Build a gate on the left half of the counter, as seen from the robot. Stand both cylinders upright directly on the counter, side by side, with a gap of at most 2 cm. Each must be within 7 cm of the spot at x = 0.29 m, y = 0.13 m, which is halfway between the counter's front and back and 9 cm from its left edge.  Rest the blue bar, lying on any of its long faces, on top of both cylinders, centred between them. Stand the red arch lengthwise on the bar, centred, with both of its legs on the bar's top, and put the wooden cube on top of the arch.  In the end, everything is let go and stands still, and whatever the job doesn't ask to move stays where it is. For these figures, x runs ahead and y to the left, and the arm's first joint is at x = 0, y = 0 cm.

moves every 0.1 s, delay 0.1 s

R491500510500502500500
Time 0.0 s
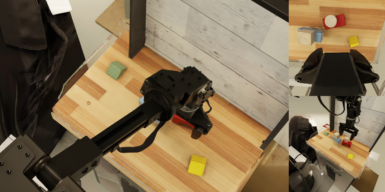C565 R512687323498600501418498558056

R482498521500504499500
R478499526499503499500
R480500524500501499500
R486499518500500499500
R489500514500501499500
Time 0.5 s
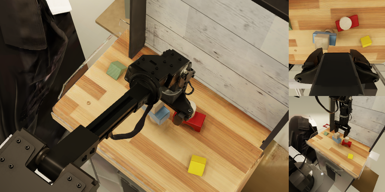C565 R504688330497600500423498564056

R491501513500502498500
R492501511
R494500509501500499500
R496501508501501499500
R497501508501502498500
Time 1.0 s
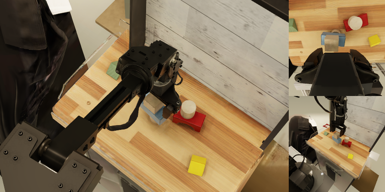C565 R500690334496600498425499566056

R497503507
R497503507501501498500
R498502506
R499500504
R500499502
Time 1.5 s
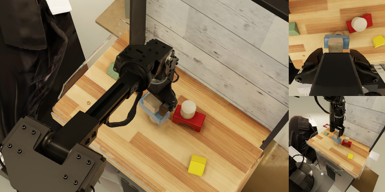C565 R499692336497600498428499569056

R500498502
R500498502
R499498502
R500498501
hold
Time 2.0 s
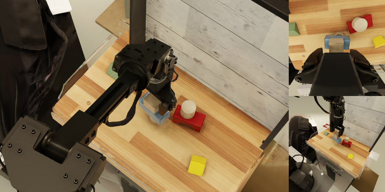C565 R499692336498600498427500569056

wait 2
R501506501
R501512502500501500500
R500513500
R500512499
R499510499
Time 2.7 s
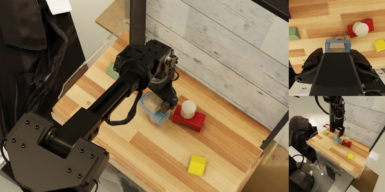C565 R500694338500600500428499569056

R499510498
R499510498
R499510498
R499509498
R499506498
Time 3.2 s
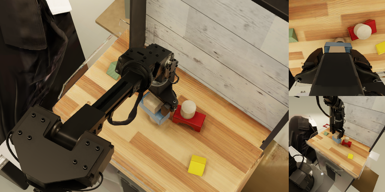C565 R501698338500600500428500569056

R498504497
R498503497
R499503498
R499502498
R499502498
R499501498
R499501498
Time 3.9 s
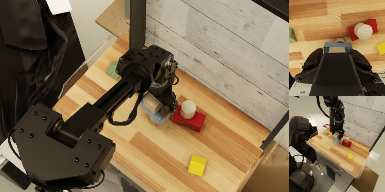C565 R500699338499600500428500569056

hold
hold
hold
R500500500500500500460
R500500500500500500460
R500500500500500500460
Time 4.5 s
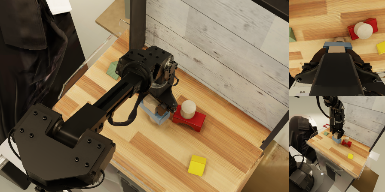C565 R500699338499600499428500569036

R500500500500500500471
R500500500500500500471
R500500500500500500471
R500491500
R500481500
R501479492500493500490
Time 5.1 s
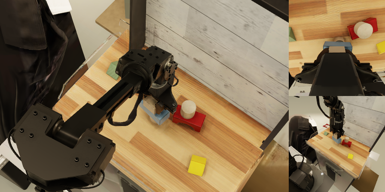C565 R500699337498600498428500569029

R503480486502485499490
R504490475502483499490
R505500465501485500490
R504502476500492500490
R504506483501491499490
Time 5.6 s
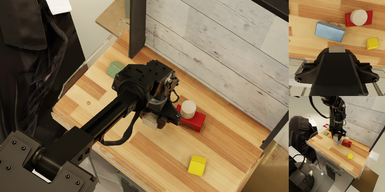C565 R500694327497600497412499548029

R504514480501485499490
R503519481500485500490
R503519487501484500490
R501519492501483500490
R501519494500485500490
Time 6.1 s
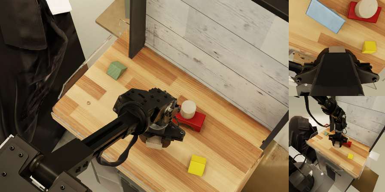C565 R501702319499600499402500520029

R501517497499484500490
R500515498499484501490
R501509499500491500490
R501508499
R501508500
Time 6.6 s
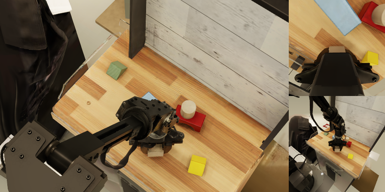C565 R501709318500600498400500496029

R500509499
R500508499
R500508499
R500508500
R500505500
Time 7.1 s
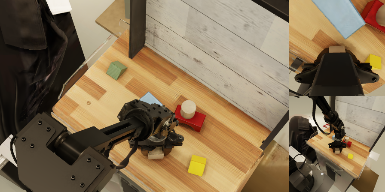C565 R501712318500600498400500496030

R500502499
hold
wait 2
R500500500500501501526
R500499500500500501526
R501499500500500500522
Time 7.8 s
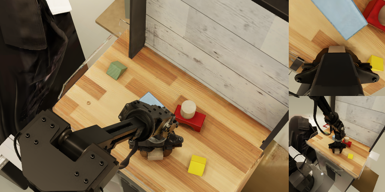C565 R501713318499600498400499496042

R501500501500501500505
hold
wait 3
R500485500
R500470500
R501463505502491499500
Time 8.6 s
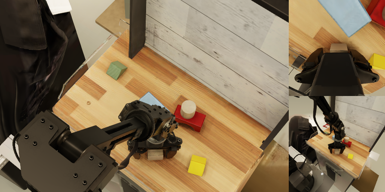C565 R500711317497600496400497496055

R503462509503484498500
R502468519502481498500
R500472530502480498500
R497482533501480499500
R497491528501482499500
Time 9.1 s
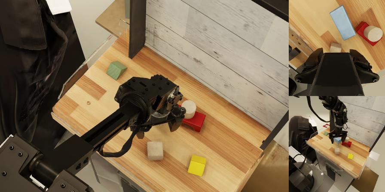C565 R501696325498600499404498471055

R497498519499486499500
R497500515499488499500
R498502514499487499500
R499502513499488499500
R499501510500490499500
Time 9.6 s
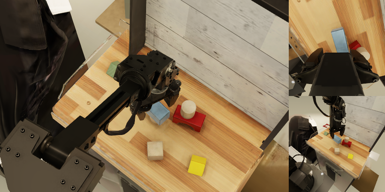C565 R500695334498600499413498450055

R499503506500491499500
R500505504500490499500
R500506505500489499500
R500506505500490499500
R500505504500492499500
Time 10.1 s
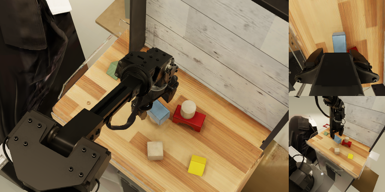C565 R500698335498600498422497437055

R500502504500495499500
R500500502
R500498503
R500498503
R500498503
R500499502
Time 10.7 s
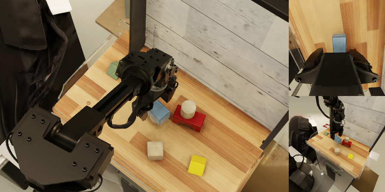C565 R500699336497600497425496434055

hold
hold
hold
R500506501
R500511500
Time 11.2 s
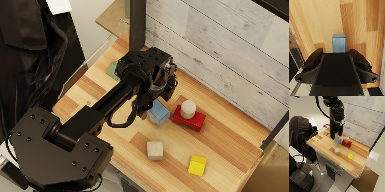C565 R500699336498600498426497433055

R499513499
R499511498
R498511496
R498511496
R499511497
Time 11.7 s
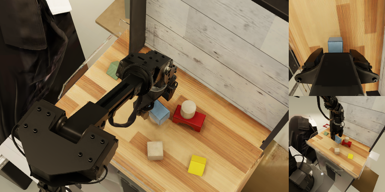C565 R500702338500600500426500433055

R498510497
R497508496
R498505496
R498504496
R498503497
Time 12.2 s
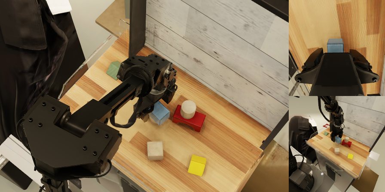C565 R500705337500600499426499433055

R498503497
R498503497
R498503497
R498502498
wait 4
R500500500500501500460
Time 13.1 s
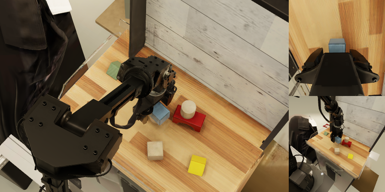C565 R500706337499600498426498433055

R500500500500501500460
R500500499500500500460
R500500500500500500472
R500500500500500500472
R500500500500500500472
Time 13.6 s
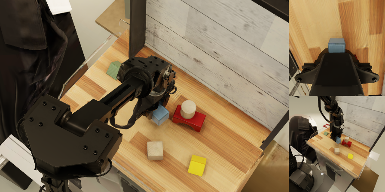C565 R500706337499600498426498433028

R500491500
R500481500
R488478503
R477478507
R468487509
R464495509
R468498507
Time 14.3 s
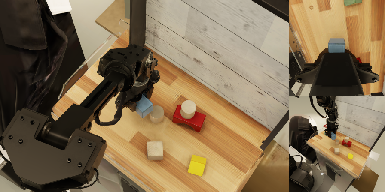C565 R490700339499600498425497434028

R469502506501499500490
R468506506
R478505504
R484509503
R485513504
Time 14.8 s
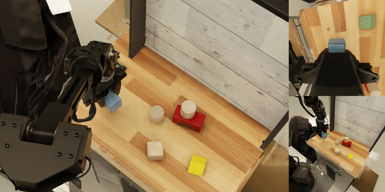C565 R477701341499600499426498433028

R488510502
R493510501
R496512501
R497512500
R498510500
